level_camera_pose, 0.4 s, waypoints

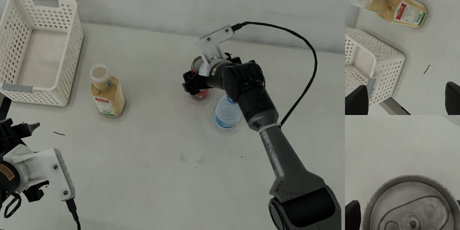R 72 815 420, -26 83 49, 89 0 46, 72. L -243 656 192, 12 76 64, 26 60 -76, 62. Camera 931, 0 93 36, 100 0 0
R518704355474583549589500546072 L439664298512576564526560424062

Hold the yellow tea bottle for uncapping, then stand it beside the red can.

R518703355474583550589500546074
